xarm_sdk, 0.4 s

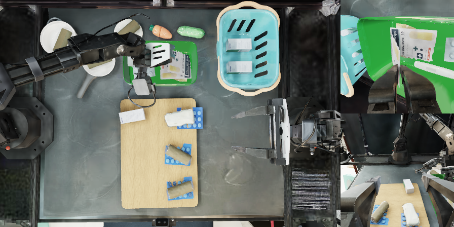R -7 -173 292, -3 100 0, 100 3 1, 63. L 208 -19 101, 1 -57 -82, 0 82 -57, 1. Camera 16 -9 868, 4 -2 -100, 0 -100 2
right.set_servo_cartesian([-7.1, -173.0, 291.6, 117.1, -89.5, 154.5])
right.set_gripper_position(850)
left.set_servo_cartesian([207.7, -18.9, 101.3, -145.1, 0.3, -179.7])
left.set_gripper_position(15)

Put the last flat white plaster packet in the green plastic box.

right.set_servo_cartesian([-7.1, -172.9, 291.8, 115.8, -89.6, 155.9])
left.set_servo_cartesian([201.5, -19.1, 98.3, -145.3, -0.3, -180.0])
left.set_gripper_position(0)
